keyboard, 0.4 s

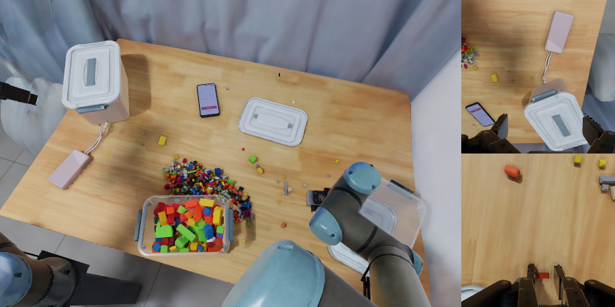R 298 879 244, 0 100 0, 9 0 100, 25. L -495 498 421, 10 90 43, -97 -1 26, 88. Camera 897, 0 88 48, 100 0 0

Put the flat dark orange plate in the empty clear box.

R> f1 x2
